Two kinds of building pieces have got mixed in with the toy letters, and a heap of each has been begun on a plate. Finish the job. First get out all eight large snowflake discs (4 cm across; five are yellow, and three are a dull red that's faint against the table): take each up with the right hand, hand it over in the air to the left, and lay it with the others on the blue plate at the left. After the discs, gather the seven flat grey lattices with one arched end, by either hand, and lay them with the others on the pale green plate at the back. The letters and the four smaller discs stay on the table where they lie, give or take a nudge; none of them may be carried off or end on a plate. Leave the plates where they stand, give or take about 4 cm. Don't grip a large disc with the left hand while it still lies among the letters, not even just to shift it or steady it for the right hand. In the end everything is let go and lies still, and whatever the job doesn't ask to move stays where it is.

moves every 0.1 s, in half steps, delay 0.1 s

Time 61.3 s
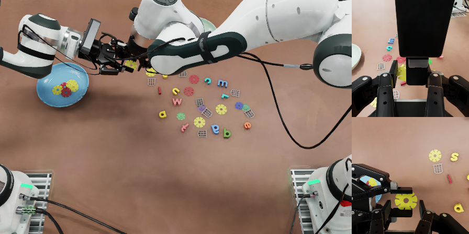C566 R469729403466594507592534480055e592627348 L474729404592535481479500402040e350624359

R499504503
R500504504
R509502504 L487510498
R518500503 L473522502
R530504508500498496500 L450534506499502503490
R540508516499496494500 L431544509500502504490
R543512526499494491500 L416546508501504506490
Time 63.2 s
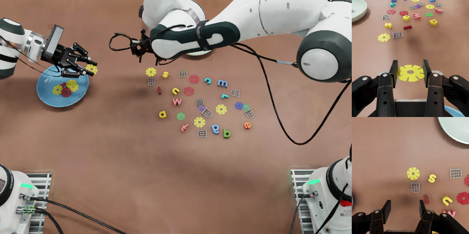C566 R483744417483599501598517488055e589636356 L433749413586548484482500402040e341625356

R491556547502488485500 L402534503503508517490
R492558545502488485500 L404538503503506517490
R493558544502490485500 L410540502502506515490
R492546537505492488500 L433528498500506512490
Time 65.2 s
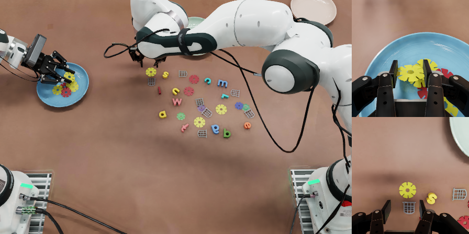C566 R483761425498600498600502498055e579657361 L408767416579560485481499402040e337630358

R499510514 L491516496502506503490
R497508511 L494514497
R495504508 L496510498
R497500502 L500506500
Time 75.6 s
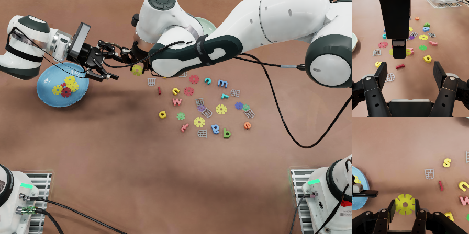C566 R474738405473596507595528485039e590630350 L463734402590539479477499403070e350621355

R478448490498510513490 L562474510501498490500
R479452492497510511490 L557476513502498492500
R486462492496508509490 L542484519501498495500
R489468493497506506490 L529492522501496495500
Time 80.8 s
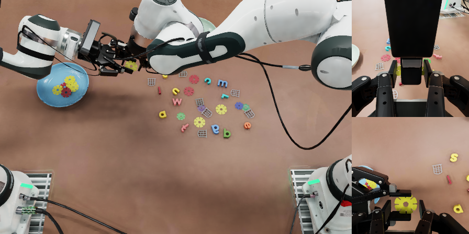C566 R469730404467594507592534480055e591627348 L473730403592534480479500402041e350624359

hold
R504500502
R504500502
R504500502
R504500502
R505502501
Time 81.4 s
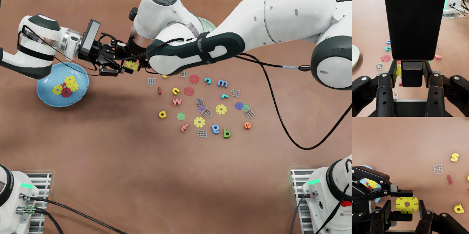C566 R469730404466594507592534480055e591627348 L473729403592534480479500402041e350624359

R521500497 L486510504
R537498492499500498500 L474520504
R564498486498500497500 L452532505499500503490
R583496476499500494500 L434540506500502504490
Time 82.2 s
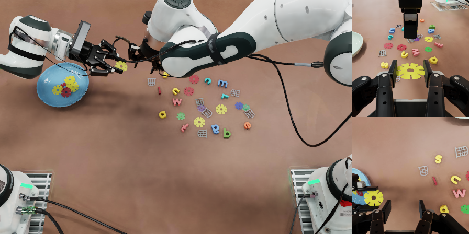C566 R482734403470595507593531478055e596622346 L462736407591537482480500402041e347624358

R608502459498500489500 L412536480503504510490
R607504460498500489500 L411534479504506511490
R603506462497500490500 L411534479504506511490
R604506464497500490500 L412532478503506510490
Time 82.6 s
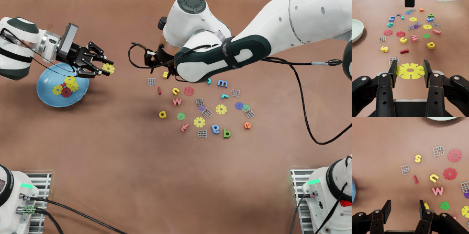C566 R496737399475597506594525478055e602617342 L450740407589542482481499402041e345623355

R602508465497502490500 L412532478503506510490
R601508466498502489500 L414532477503504510490
R601508466498502489500 L414532477503504510490
R599510467498500489500 L415532474503506510490
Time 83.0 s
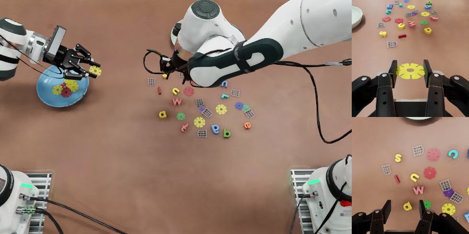C566 R507740396480598504595520476055e605613339 L439743407587546482481499402041e344621352

R600510469499500491500 L415534474503506510490
R598512470499500491500 L415534474503506510490e478498483
R599514471499502491500 L416536476504506507490e476500484
R598514472499502491500 L417536474504506507490
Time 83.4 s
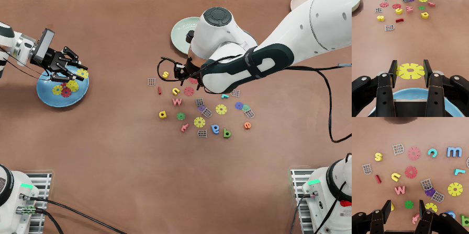C566 R521745392486599503596514476055e609610336 L425748407584552483480499402041e342620349

R596516473499502491500 L420540475502504508490
R596518473499500491500 L422542474504506507490
R594522474499500491500 L426546474504506507490
R591522477499500491500 L432548475506506506490
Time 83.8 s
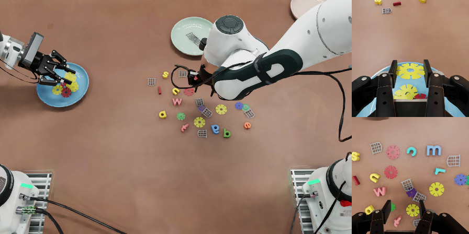C566 R534751388491600501596509475055e611609334 L413753406581556484481498402041e340620348

R567512484500500493500 L452536477505506504490
R560510488501500495500 L461540481505508501490
R550510491501500495500 L469542483505508501490e466526509
R550510494503500494500 L473544486505508501490e462530511
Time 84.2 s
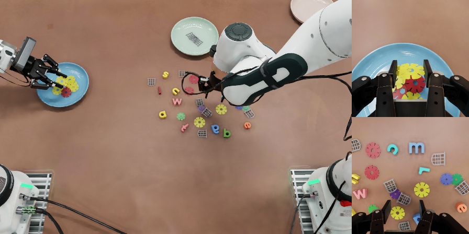C566 R543756386495600499596505473055e613608334 L404758405579559483481498402041e338621347

R546508496503498494500 L479544489504506500490
R538508498503498494500 L491546489
R530508499504498495500 L499546491
R523508500504498495500 L504546491502502496490
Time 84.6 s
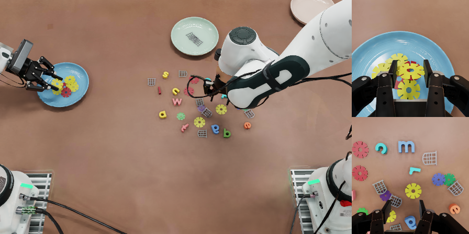C566 R548759384497600499596503473055e613608334 L400761404577562483480498402041e337621347

R520510502 L506546494502502496490
R517514501 L506546494504504495490
R515516502502500496500 L507544491502504496490e458544520
R513516502 L507544491502506496490
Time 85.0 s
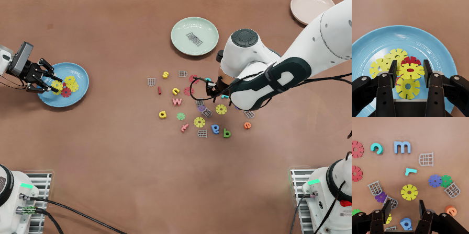C566 R550761384498600499597502474055e613608334 L399763404576563484480498402041e335623348

R508514502 L510538494501504495490
R505510501 L511530496500502493490
R504506502 L511526496500502493490
R504504502 L509524495500502493490
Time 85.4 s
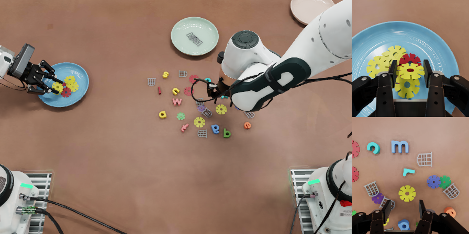C566 R551762384498600499597501474055e613609335 L399765403575564483479499402041e334624349

R504502502 L509524495500502493490
R504502502 L509524495500502493490
R502502503 L511522496500502493490
L511518496500500493490
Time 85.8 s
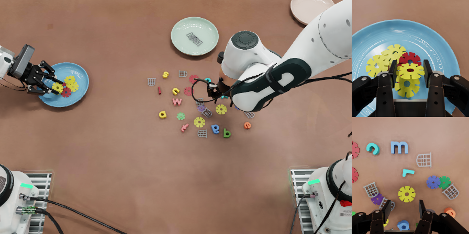C566 R551762384499600500597501474055e613609335 L399767403575563483479499402041e333625350

L511512496
L508504498
L503498498
L499496498
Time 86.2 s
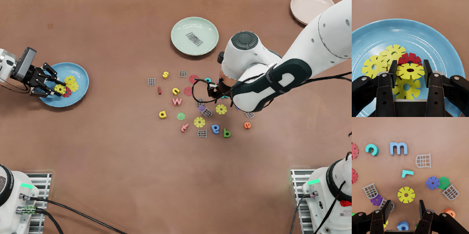C566 R552762384499600500596501474055e613609336 L400769403578561483479499402041e330629351

L496494498
L496494498
L498494497
L498494497
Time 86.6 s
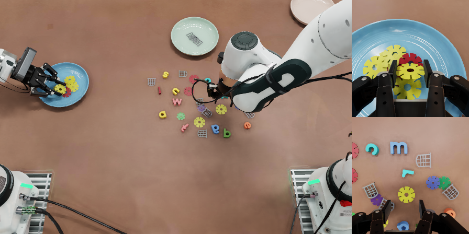C566 R551763384499600500596501474055e612609336 L400769403578561483479500402041e329629351

L498494497
L498494497
L498494497
L498496497
L499496494
L500498493
L502498492
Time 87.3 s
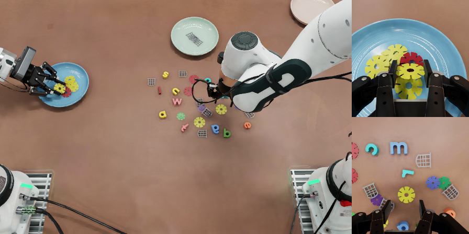C566 R551763384499600500596501474055e612609336 L400769404577561483479501402041e330629351

L503498494
hold
hold
hold
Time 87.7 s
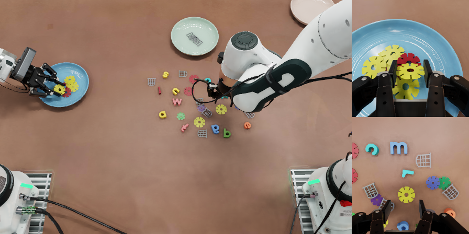C566 R551763384499600500596501474055e612609336 L400769403577562483478500402041e330628351

hold
hold
R499520498 L501498502500500500514
R497538499 L499498503500500500512
R496550498 L499500503500500500512
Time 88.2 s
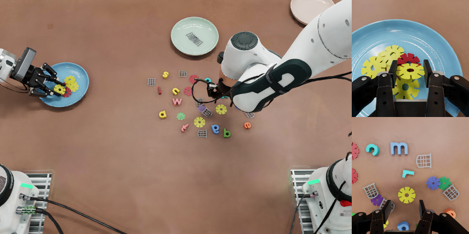C566 R551763384499600500597501474055e612609336 L400769402577561483478500402043e330628350

R496544498 L499500503500498500508
R496542498
R496534500
R497528502
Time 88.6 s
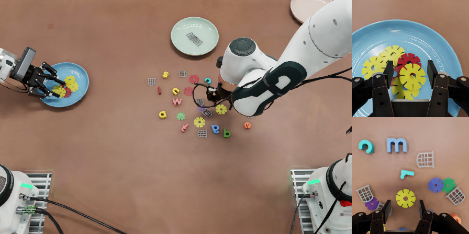C566 R551769384499600500597501474055e609612340 L400768403577561483478500402053e330628350

R497524502
R496522500
R496522500 Le489506497
R497518499 Le489506497
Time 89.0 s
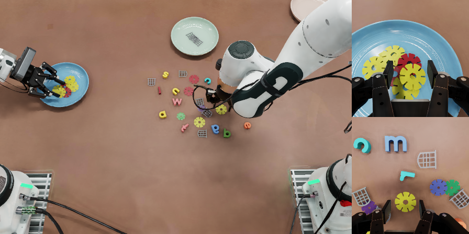C566 R551773384499600500597501474055e608614343 L400768403577561483479500402053e330628350

R497512499
R498506501 L502504499
L501506497
L503506498
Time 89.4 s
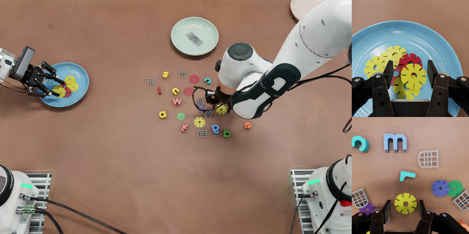C566 R551774384499600500597501474055e607615344 L400768403578561484479501402053e330628350

R500504500 L502506499
R500508500 L500506500
R499508498 L500504500
R499506498
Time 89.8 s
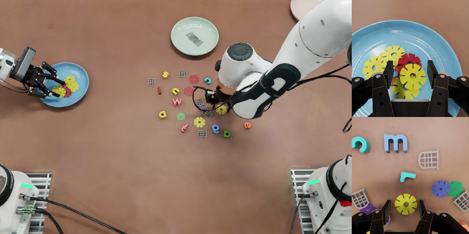C566 R551775384499600500597501474055e606615344 L400768403577562483479500402053e330628350

R500504500
L503502501
L504502502
L504502502
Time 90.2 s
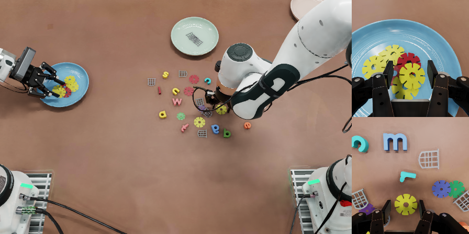C566 R551775384499600500596501474055e606616344 L400768403577562483479500402053e330628350

hold
hold
hold
L498500504
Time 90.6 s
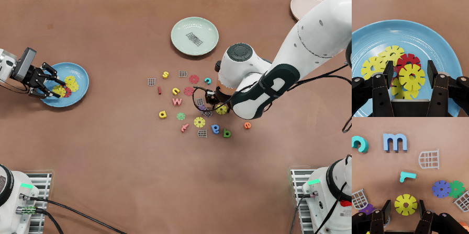C566 R551775384499600500596501474055e606616344 L400769402577562483479500402053e329629350

L498500504
L498500504
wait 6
R500498500499500498494
R500498500499500498494
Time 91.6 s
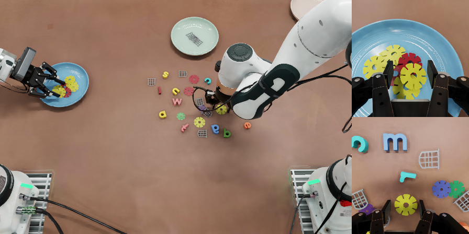C566 R551775384499600500596501474055e606616345 L400769403577562484479500402053e329629350

R500498500499500498460
R501498497499500498460
R502500496499500498460
R501502495499500498462
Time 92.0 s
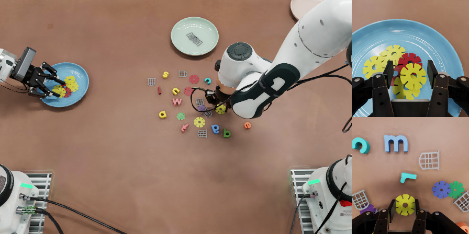C566 R551775385499600500596501474038e606616344 L400769403577562484479500402053e329629350

R500502496499500498462
R500502496499500498462
R500502496
R501502497
hold
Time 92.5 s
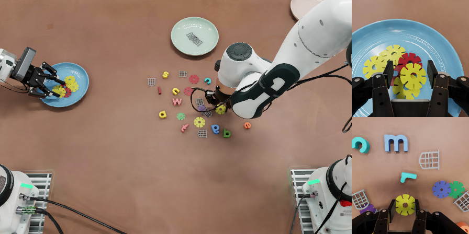C566 R551775384500600500597500474038e606616344 L400769403577562484479500402053e329629350

hold
R501484497 L502484499
R499468498 L502468499
R483444503501500502490 L510446501
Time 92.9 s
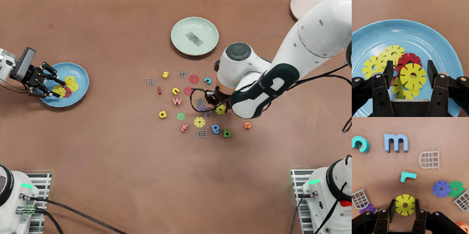C566 R551775384500600500597500474038e606615344 L400768403577561483479500402053e329628350

R470422508 L517426501500500500500
R451408515502502508490 L531418501499500498517
R441404519503502510490 L542420496497498499517
R435410520503500512490 L554430493497496499517
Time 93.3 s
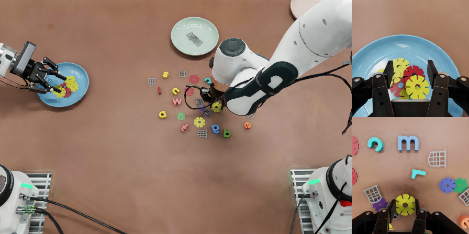C566 R546770385500600500597499475038e606614342 L403762404579559482477501403053e329627348

R432420522503500512490 L564442490498496497500
R429430521501500513490 L571452486498496497500
R425438523501498513490 L572458485498496497500
R420442522501498513490 L573464487496496498500
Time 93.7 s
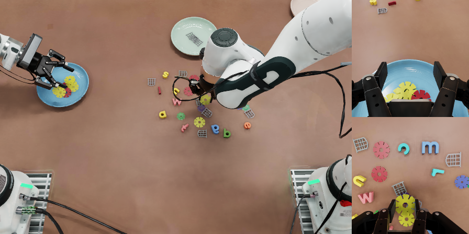C566 R534760388495600502596505474038e607613339 L414753405582555481476501403070e333623347

R417446521501498513490 L576468490496496498500
R412452520499498514490 L578474494496494498500
R407458520499498514490 L581478496498494497500
R405462519498498515490 L584480497498494497500
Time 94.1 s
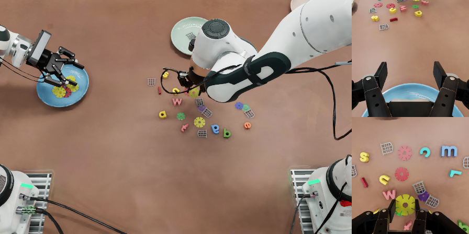C566 R522753392490599505596511476038e606613339 L425747404584550479476500403070e335623348

R403464520498498515490 L587482497497494495500
R401464521498498515490 L590482498497494495500
R401462521498498515490 L591484500498494492500
R401462521498500515490 L592482502498494492500
